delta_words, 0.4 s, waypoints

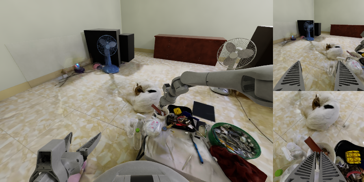R 205 587 677, -9 87 49, 99 0 17, 12. L -224 431 300, 2 34 94, 100 -2 -1, 119. Base. Camera 711, 0 55 84, 100 0 0

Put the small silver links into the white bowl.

R down 3 away 1 tipaway 0 close 3 L right 0 B500500500
